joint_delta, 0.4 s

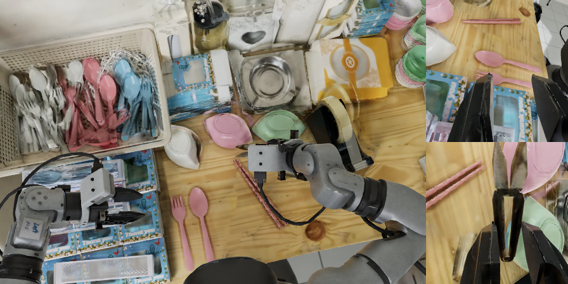R joints -55 -71 40 -37 25 62 41, 288 -130 65, 39 29 -87, 92 -16 36, 21. L joints -70 98 -72 -5 -73 9 -75, 217 142 128, -10 -88 -46, -95 -6 31, 34. Camera 106 23 907, 25 -5 -97, -18 -98 0

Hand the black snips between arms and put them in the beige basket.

R553511470447449419400479 L376363527565455779577498
